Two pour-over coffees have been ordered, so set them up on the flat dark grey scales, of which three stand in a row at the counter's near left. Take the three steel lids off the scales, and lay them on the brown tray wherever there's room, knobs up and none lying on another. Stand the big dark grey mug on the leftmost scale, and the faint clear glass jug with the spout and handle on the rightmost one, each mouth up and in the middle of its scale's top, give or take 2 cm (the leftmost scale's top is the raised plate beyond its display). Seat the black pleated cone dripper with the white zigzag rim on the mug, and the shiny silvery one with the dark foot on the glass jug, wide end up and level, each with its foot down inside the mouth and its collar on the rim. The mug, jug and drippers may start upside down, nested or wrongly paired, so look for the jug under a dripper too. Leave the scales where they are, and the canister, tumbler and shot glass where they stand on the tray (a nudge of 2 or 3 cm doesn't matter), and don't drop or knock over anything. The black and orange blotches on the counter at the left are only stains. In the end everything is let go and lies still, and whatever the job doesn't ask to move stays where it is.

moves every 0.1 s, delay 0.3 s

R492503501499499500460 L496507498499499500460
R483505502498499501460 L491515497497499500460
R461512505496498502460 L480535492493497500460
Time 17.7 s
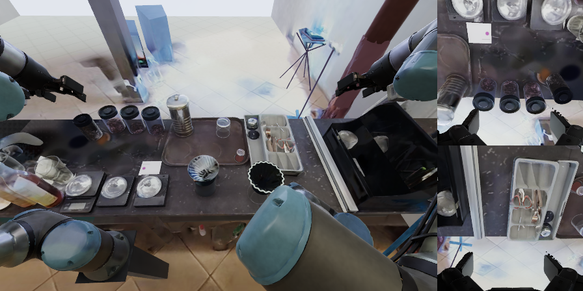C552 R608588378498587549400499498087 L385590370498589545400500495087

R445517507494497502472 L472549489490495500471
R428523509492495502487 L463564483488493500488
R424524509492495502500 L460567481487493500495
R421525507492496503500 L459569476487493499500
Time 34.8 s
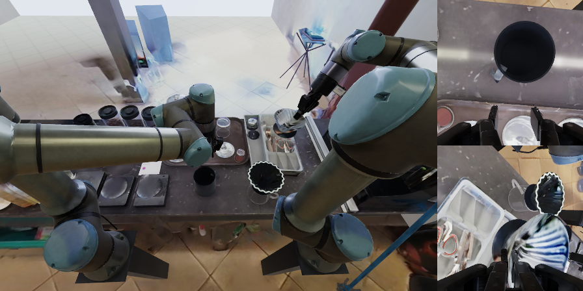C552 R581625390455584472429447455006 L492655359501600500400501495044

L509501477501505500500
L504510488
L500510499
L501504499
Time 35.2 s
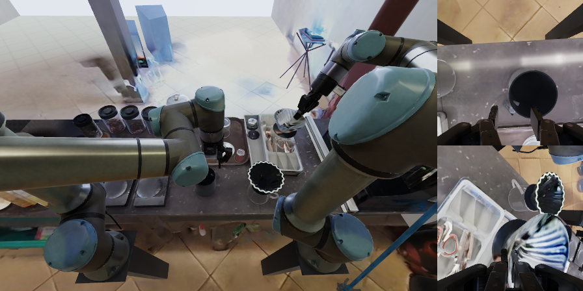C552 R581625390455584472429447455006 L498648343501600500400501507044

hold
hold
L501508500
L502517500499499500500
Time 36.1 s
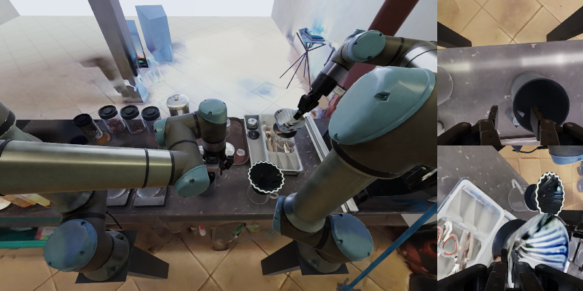C552 R581625390455584472429447455006 L499661343501600500400501506044

L500517500
L500508500
L500504500
L500500500500500500460
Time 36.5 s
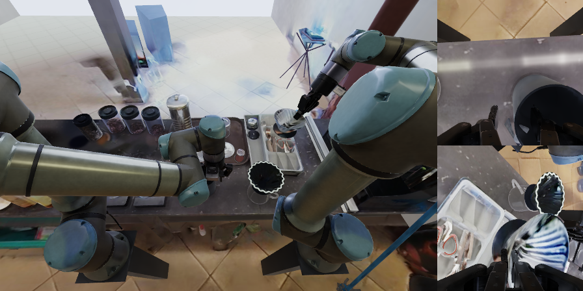C552 R581625390455584472429447455006 L499671343502600500400502505044

L500499500500500500460
L500499500500500500460
L500499500500500500473
L501499500500500500490
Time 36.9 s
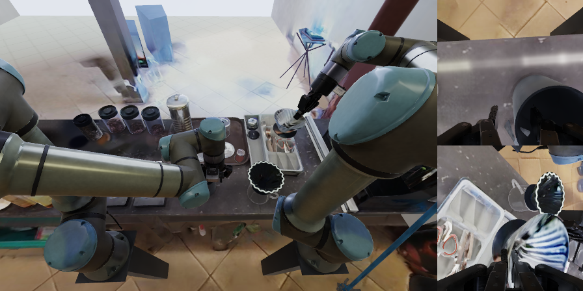C552 R581625390455584472429447455006 L499672343502600500400502505027

L501499500500500500495
L500499500500500500495
L500500500500500500495
hold
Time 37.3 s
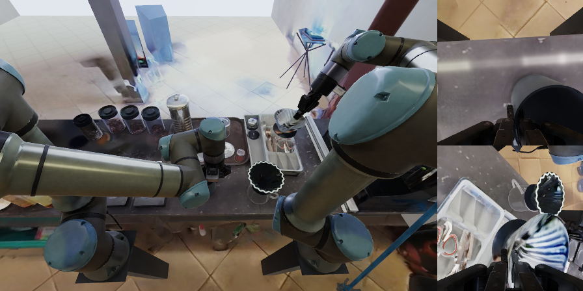C552 R581625390455584472429447455006 L499672343502600500400502505005

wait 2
L500492500
L499484500
L491468503
L482459506
L459464514
L443477518
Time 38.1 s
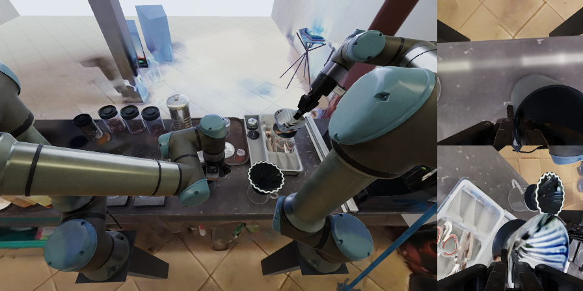C552 R581625390455584472429447455006 L498667343501600500400501505005

L427490522
L425493521
L422495519499500501495
L421496516
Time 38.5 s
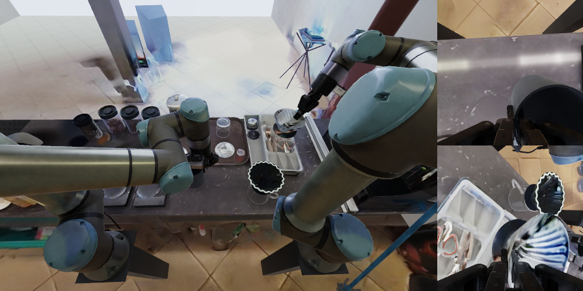C552 R581625390455584472429447455006 L480657348502600500400502505005

L421496512
L420497509
L421496505
L420497503
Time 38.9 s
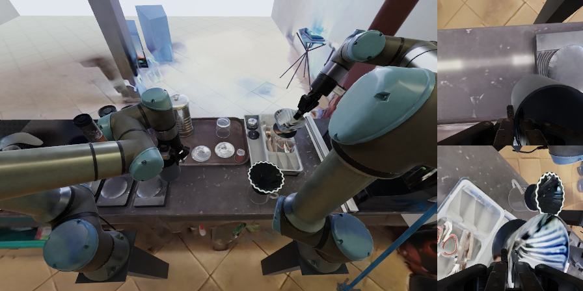C552 R581625390455584472429447455006 L452655355501600499400501505005

L420497499
L420498496
L420498492
L420498489
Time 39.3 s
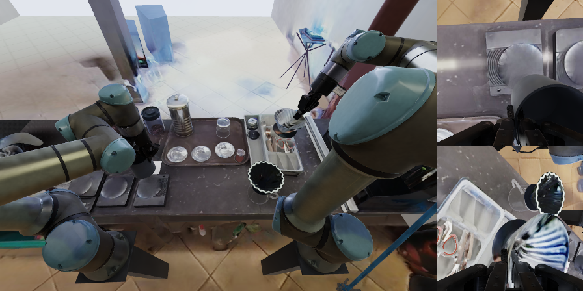C552 R581625390455584472429447455006 L423654356501600499400501505005

L421498485
L422499483
L425500481
L426501479
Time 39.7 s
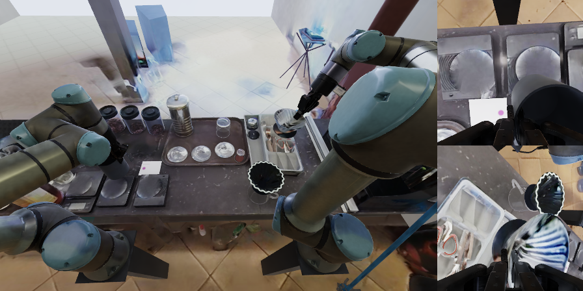C552 R581625390455584472429447455006 L394653352501600499400501505005

L441509482
L454516487
L478521494
L489519496
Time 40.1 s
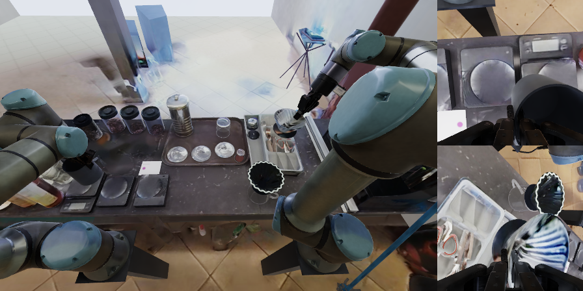C552 R581625390455584472429447455006 L368654345501600499400501505005

L499511499
L499505500
L500500500
hold
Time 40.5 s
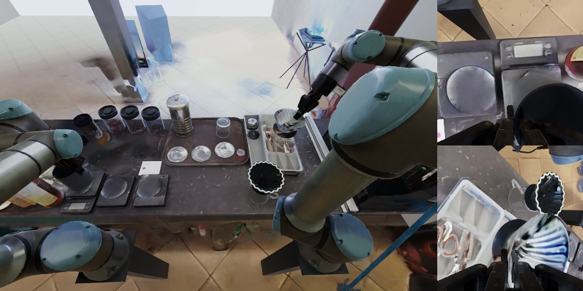C552 R581625390455584472429447455006 L363660344501600499400501505005

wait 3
L499505501501501499495
L499510502
L499513502502500500495
L500511501
L500506500
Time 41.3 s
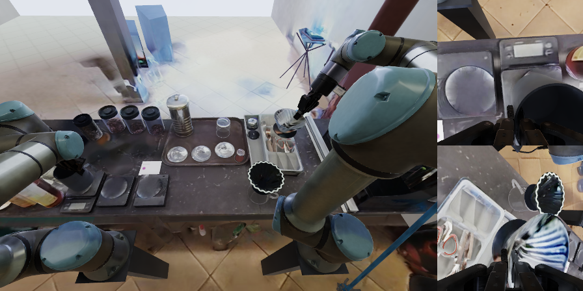C552 R581625390455584472429447455006 L362662344502600500400502506005

L500502500
hold
hold
L500501500500500499530
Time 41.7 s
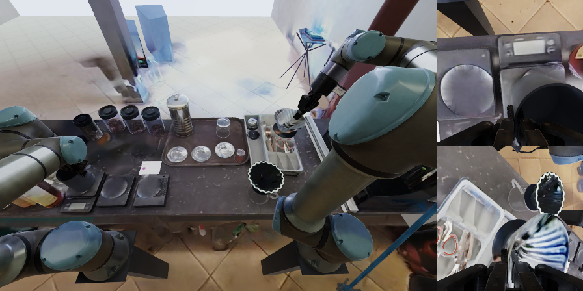C552 R581625390455584472429447455006 L362664344501600501400501505005

L500501500500500499530
L500492500500500500530
L500482500500500500518
L507463503500502500513
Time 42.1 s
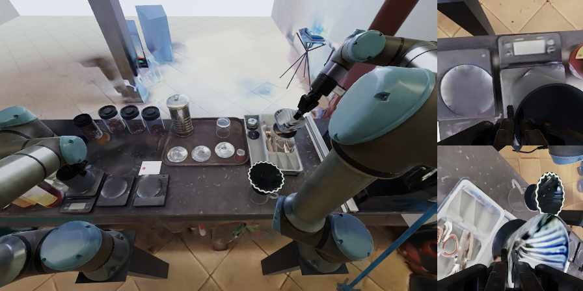C552 R581625390455584472429447455006 L362665344502600501400502505017

L514452506499503498509
L537455515499507496509
L554468521498509494500
L572482526498513493500
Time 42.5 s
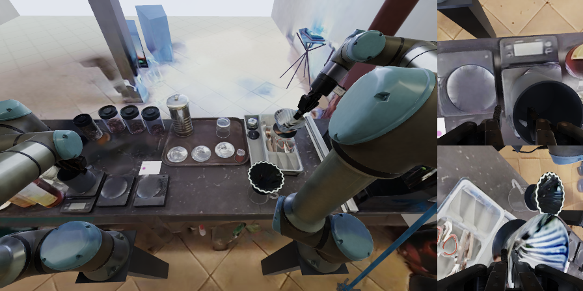C552 R581625390455584472429447455006 L364654345502600501400502507042

L576486527497513493500
L580490526497514492500
L580490525497513492500
L580491521497514493500
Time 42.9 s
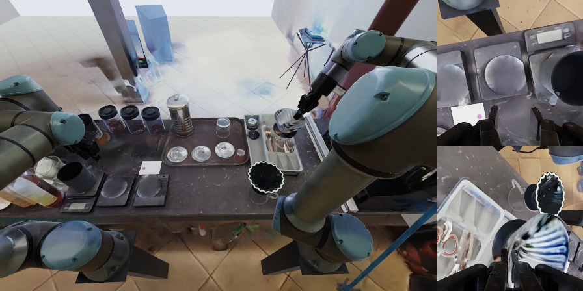C552 R581625390455584472429447455006 L387645353510599497403510520044

L581492520496513493500
L582493516496513493500
L582493515496513493500
L583493511496513493500
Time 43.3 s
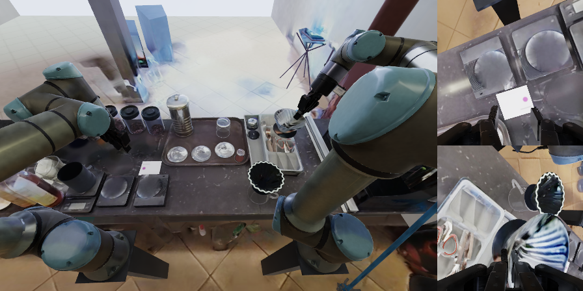C552 R581625390455584472429447455006 L416641361518598491409520536044

L583493509496513493500
L584494505496512493500
L583495504496513494500
L584496501496512494500
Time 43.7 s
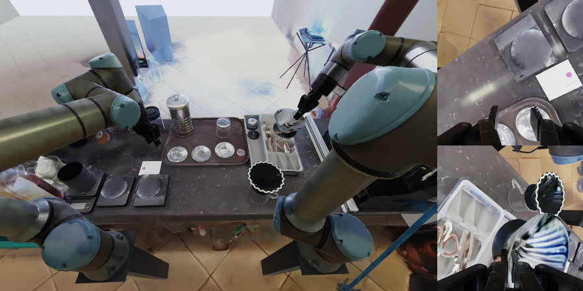C552 R581625390455584472429447455006 L445639366524595483418530549044

L583496499495513494500
L583497494495512494500
L583497493495513494500
L583498489495512494500
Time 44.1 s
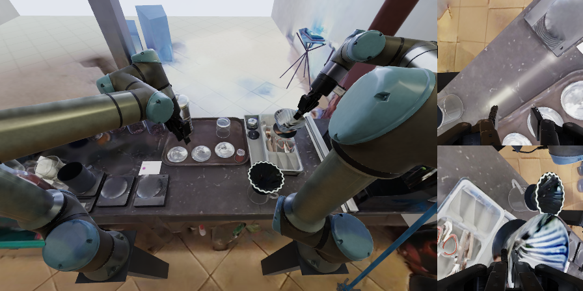C552 R581625390455584472429447455006 L476637367528592474429538559044

L583498488495513494500
L581499484495512495500
L581500483495512495500
L569505482495510496500
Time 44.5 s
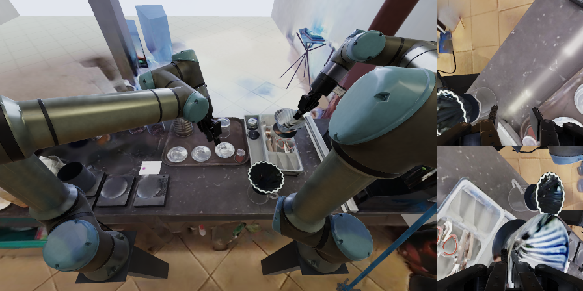C552 R581625390455584472429447455006 L506636364530588464442547567044

L558510483496509496500
L533514486498505498500
L519515490
L504510495
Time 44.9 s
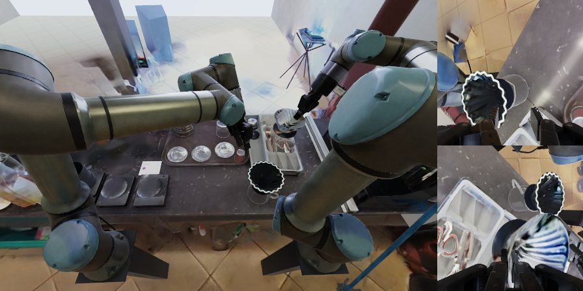C552 R581625390455584472429447455006 L531637357529584455454554571044

L502506498
hold
hold
hold
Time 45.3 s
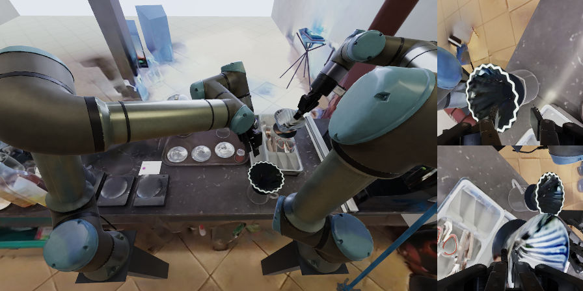C552 R581625390455584472429447455006 L536641355529584454456554571044

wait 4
L502507497
L504513494
L509526486
L512534481
L511534481
L508526486
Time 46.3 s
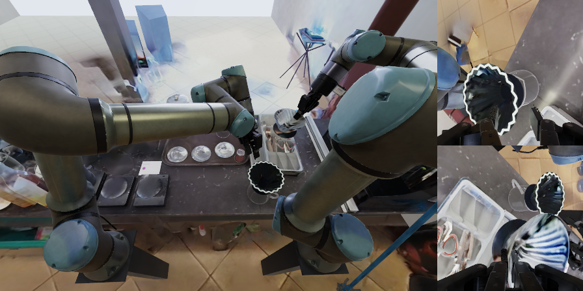C552 R581625390455584472429447455006 L537645353529584454456555571044

L506516491
L505512493
L503506496
L501503498
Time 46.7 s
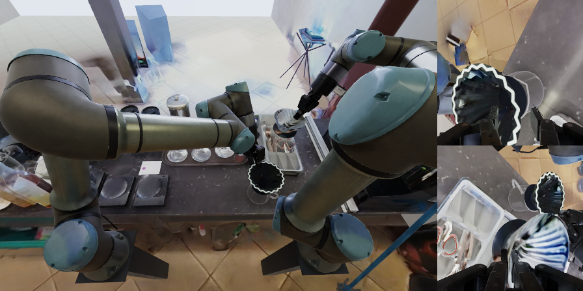C552 R581625390455584472429447455006 L541655347529584454456555571044

L500500500500500500460
L500499500500500500460
L500499500500500500460
L500499500500500500473
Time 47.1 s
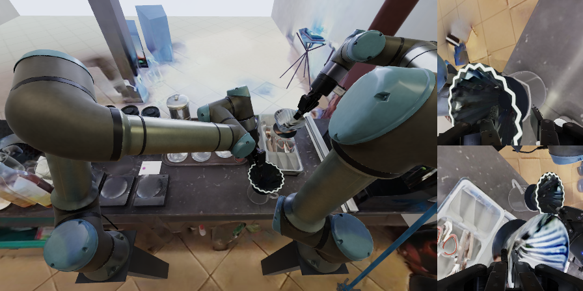C552 R581625390455584472429447455006 L541657346529584454456555571043

L500499500500500500490
L500499500500500500493
L500499500500500500493
L500499500500500500493
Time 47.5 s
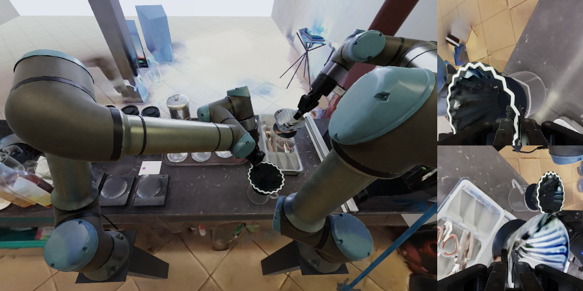C552 R581625390455584472429447455006 L541657346529584454456555571006

L500490500
L500481500
L488466501
L477459501
L450466503500501499493
L433480504500502500493
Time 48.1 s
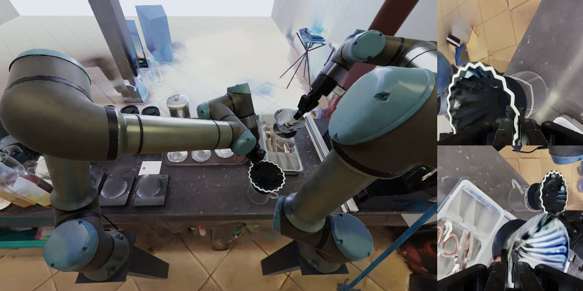C552 R581625390455585472429447455006 L541652346529584453456555571006

L417493505
L417494504500502500493
L415497504500502500493
L416496504
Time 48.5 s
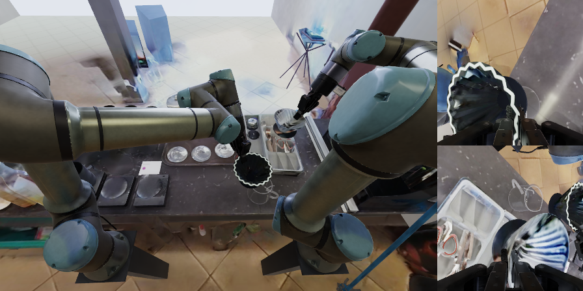C552 R581625390455585472429447455006 L519642347528584453457555572006

L416496505500502500493
L416496505500502500493
L416496504500503500493
L416496504
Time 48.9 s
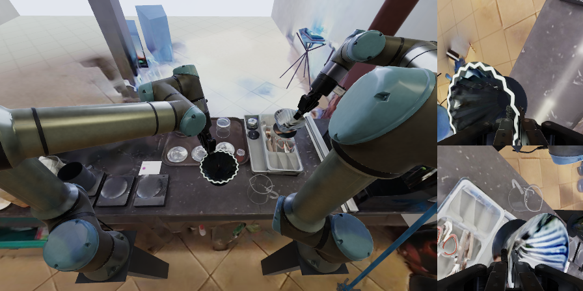C552 R581625390455585472429447455006 L489640349527584452459555573006

L416496504500502500493
L416497504500502500493
L415497504
L415497504500502500493
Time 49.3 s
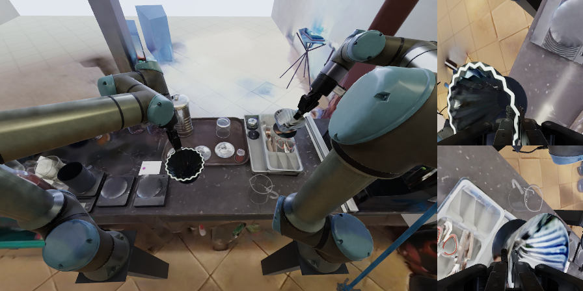C552 R581625390455585472429447455006 L459638350526584452461555574006

L416496504500502500493
L417495504500503500493
L416495504
L416496505500502500493
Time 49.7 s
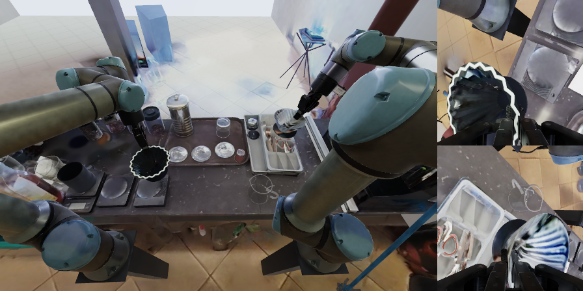C552 R581625390455585472429447455006 L428637352524584451463555575006

L416497505500502500493
L416497504
L416496504500502500493
L416496504500502500493
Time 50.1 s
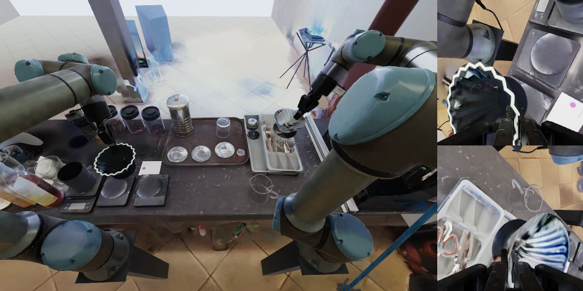C552 R581625390455585472429447455006 L398635353523584451465554576006

L417497504500503500493
L419498503
L433506503
L447514503499501500493
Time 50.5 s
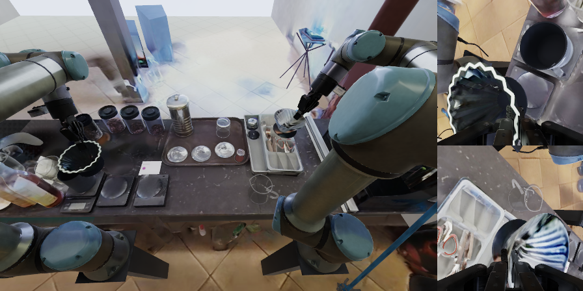C552 R581625390455585472429447455006 L367634355521584450467554577006

L472520501
L488519500
L499513499
L500507500
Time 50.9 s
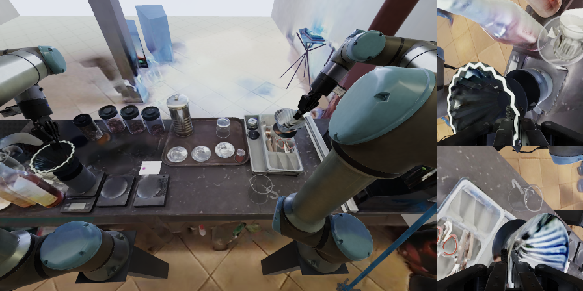C552 R581625390455585472429447455006 L347637356520584449469555578006

hold
hold
hold
L499505501
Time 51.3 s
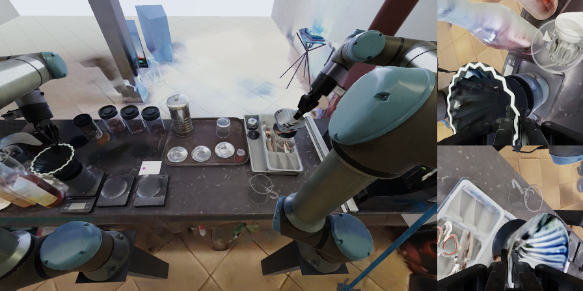C552 R581625390455585472429447455006 L347640356520584449469555578006

L499509501
L499511501499500501493
L499511500
L500509500
L500508500
L500505500
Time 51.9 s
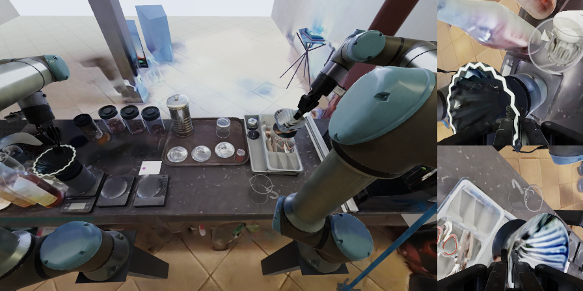C552 R581625390455585472429447455006 L346643356520584449468555577006

L500503500
hold
hold
hold
